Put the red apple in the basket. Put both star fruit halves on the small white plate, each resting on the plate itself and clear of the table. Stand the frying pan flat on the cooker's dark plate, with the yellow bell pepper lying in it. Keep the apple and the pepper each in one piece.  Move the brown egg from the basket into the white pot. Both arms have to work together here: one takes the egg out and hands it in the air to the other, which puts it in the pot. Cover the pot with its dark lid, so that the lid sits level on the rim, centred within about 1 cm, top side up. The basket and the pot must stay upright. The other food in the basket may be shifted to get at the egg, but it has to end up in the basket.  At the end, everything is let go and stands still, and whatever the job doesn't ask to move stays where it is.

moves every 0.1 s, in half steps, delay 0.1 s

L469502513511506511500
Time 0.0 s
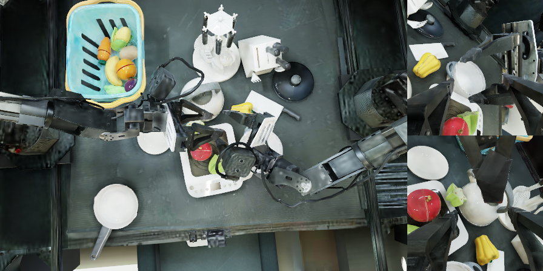C583 R508648277432549555529449581063 L507641276595532508529430434063

L440504525522510522500
L403484551536516527500
L379476573543518530500
L369464589549516531500
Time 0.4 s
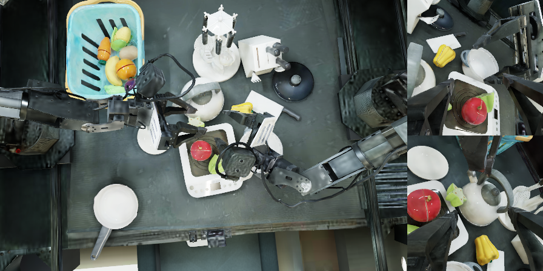C583 R508648277432549555529449581063 L493641281589546506531450419063

L371462595551516533500
L376464603551512537500
L382470608547508540500
L396496609536508549500
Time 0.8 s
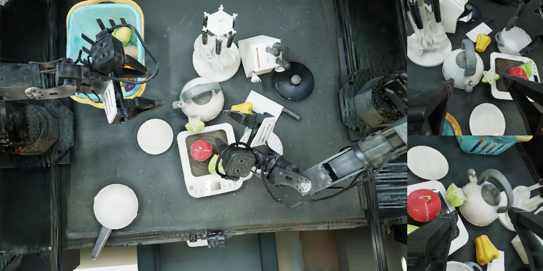C583 R508648277432549555529449581063 L470637298577562515529487405063

L410514608527506555500
L425536598513508559500
L438548587504512563500
L451554576492516562500
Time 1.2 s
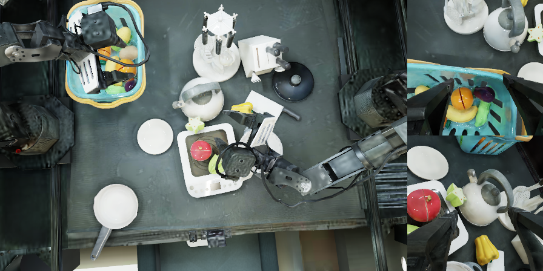C583 R508648277432549555529449581063 L455643315551584519521509403063

L460556569486518561500
L462574569477508552500
L459588573474496546500
L473560552482490526500
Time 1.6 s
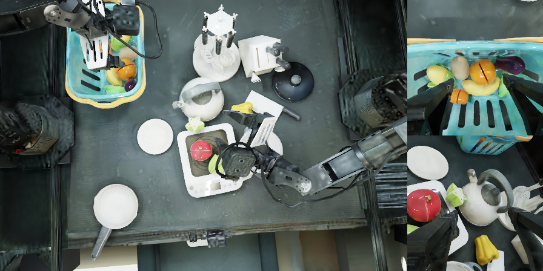C583 R508648277432549555529449581063 L447658326519598505511503401063

L491522529493492509500
L505496512
L507492509
L507492509
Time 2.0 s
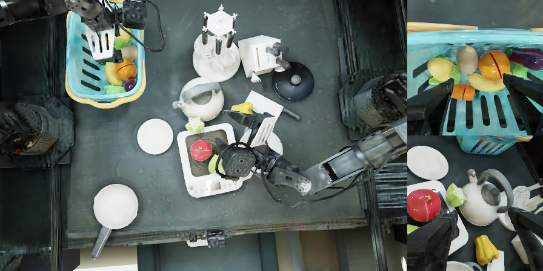C583 R508648277432549555529449581063 L445661328514599502513500401063

L507490509
L506494505
L502496502
hold
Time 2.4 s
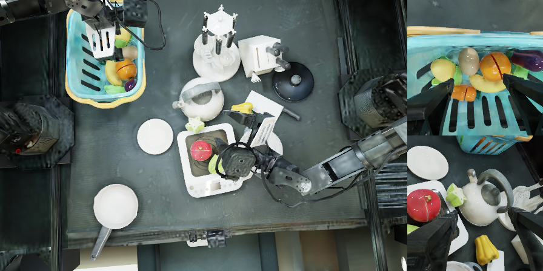C583 R508648277432549555529449581063 L446660329515599503513501401063

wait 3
L501532512500498500463
L502564522500496500463
L499576514498498502475
L494574499498500502493
